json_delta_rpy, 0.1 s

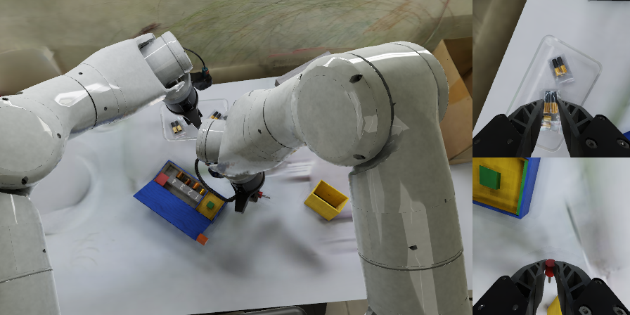R 312 -99 39, -11 -23 -97, 92 -40 -1, 13. L 520 34 50, 8 -16 -98, -90 -43 0, 17. Camera 102 -4 864, 34 -6 -94, -12 -99 2

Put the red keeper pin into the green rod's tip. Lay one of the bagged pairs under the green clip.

{"right": {"position": {"x": -2.4, "y": -14.7, "z": 17.0}, "rotation": {"roll": 4.2, "pitch": -1.9, "yaw": -0.8}, "grip": 0.00}, "left": {"position": {"x": -0.6, "y": 0.2, "z": 10.0}, "grip": 0.00}}
